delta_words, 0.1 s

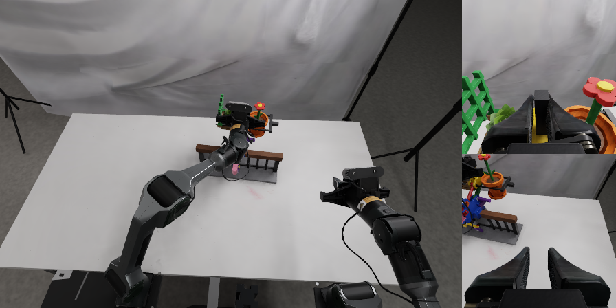R 295 610 335, -6 58 81, 100 0 8, 22. L 41 660 656, 12 21 97, 99 3 -12, 14. Camera 910, 0 82 57, 100 0 0

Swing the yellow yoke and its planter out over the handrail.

R right 0 L down 2 tipaway 0 close 14
